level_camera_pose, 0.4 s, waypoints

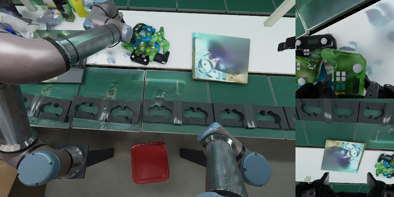R 463 331 290, 0 87 49, -100 -1 2, 88. L -118 679 640, 29 95 7, -88 24 42, 73. Camera 757, 0 94 33, 100 0 0
R616583322500587549400499502088 L471670410529595507412524542073

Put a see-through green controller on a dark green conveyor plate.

L471663411530595508413524543032
